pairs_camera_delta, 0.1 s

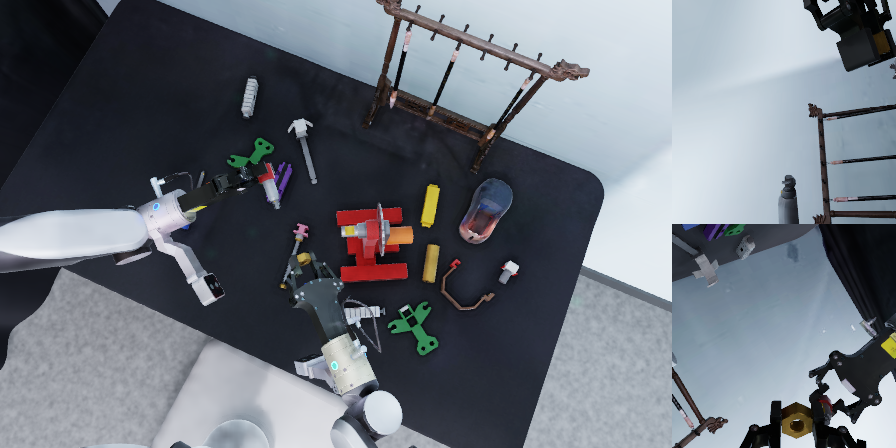R -52 63 799, -41 -84 36, -83 18 -52, 23. L -113 -80 755, 90 -38 -20, 20 -4 98, 23. Camera 1029, 0 -24 -97

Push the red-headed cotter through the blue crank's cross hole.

R: position x=+22 y=+32 z=+22 rotation rx=-12.5 ry=+7.0 rz=-2.7 grip=-23 | L: position x=+0 y=+0 z=+0 grip=-23
